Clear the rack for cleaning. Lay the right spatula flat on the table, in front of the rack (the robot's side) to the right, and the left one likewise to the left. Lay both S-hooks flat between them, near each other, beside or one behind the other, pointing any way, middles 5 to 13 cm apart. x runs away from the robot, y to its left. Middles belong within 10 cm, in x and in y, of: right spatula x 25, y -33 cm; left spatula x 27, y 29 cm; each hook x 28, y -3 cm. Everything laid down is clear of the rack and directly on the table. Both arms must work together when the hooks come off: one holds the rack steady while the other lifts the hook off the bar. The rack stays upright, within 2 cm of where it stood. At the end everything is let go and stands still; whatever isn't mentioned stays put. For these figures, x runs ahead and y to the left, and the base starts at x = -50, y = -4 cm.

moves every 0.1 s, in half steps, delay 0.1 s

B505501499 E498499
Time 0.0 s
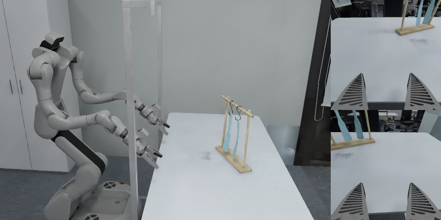C520 R497721624575566494489503401119e350660655 L509726743574567496493502400119e364660769 E500533

B510502501
B515502501
B519503502
B521504501
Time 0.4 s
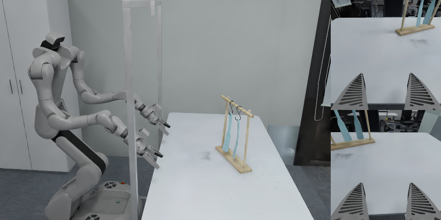C520 R498721624575566494489503401119e351660655 L511726743574567496493502400119e365660769 E500533

B522504502
B522505502
B522505502
B522505502
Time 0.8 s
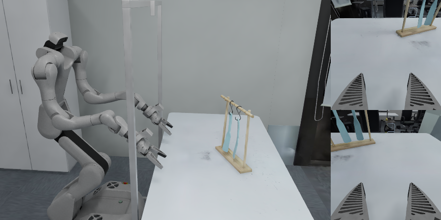C520 R504721624575566494489503401119e357660655 L516726743574567496493502400119e371660769 E500533

B522504502
B521504502
B521504502
B521505502
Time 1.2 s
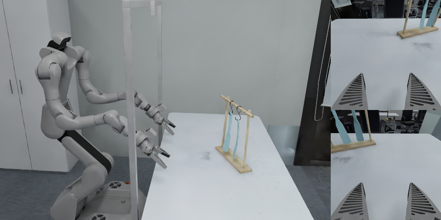C520 R509721625575566494489503401119e361660655 L521726744574567497494502400119e375660769 E500533

B522505502
B522505502
B522505502
B522504502
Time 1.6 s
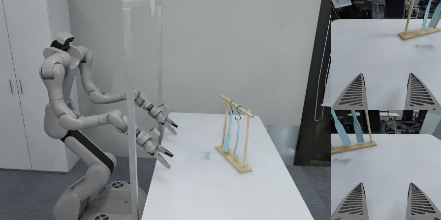C520 R514721625575566495490503401119e367660655 L526726744574567497494502400119e380660769 E500533

B522504502
B522504502
B522505502
B522505502
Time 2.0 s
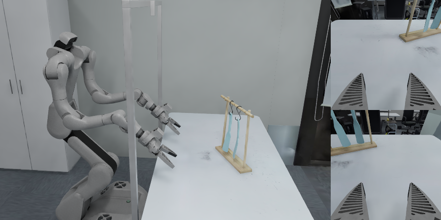C520 R519721626575566495490503401119e371660655 L530726745574567497494502400119e384660769 E500533

B522505503
B522505502
B522504502
B521504502
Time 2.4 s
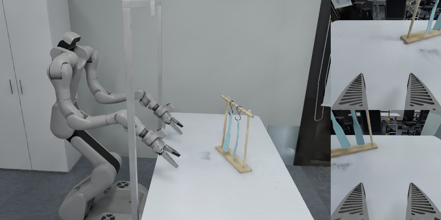C520 R524721627575566495490503401119e376660656 L535726746574567497495502400119e389660770 E500533

B521504503
B521505503
B522505502
B522505502
